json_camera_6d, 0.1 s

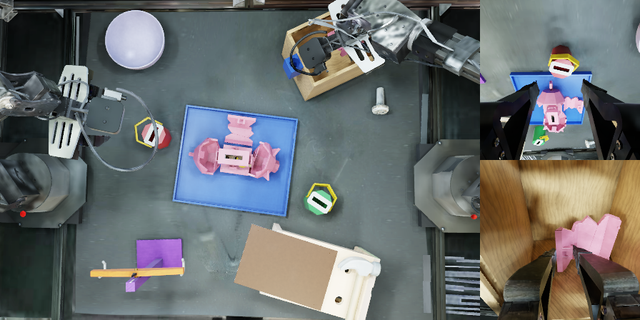R 247 -246 789, 20 -2 98, -43 -90 7, 16. L -250 -70 685, 29 10 95, 15 -99 6, 46. Camera 853, -3 -7 -100
{"right": {"position": [0.247, -0.246, 0.789], "rotation": [-0.879, 0.435, 0.195, -0.431, -0.900, 0.067], "gripper": 0.016}, "left": {"position": [-0.250, -0.070, 0.685], "rotation": [-0.945, -0.122, 0.305, 0.148, -0.987, 0.063], "gripper": 0.046}}

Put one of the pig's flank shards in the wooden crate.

{"right": {"position": [0.247, -0.246, 0.792], "rotation": [-0.879, 0.434, 0.199, -0.430, -0.901, 0.066], "gripper": 0.000}, "left": {"position": [-0.250, -0.070, 0.685], "rotation": [-0.945, -0.123, 0.304, 0.149, -0.987, 0.063], "gripper": 0.045}}
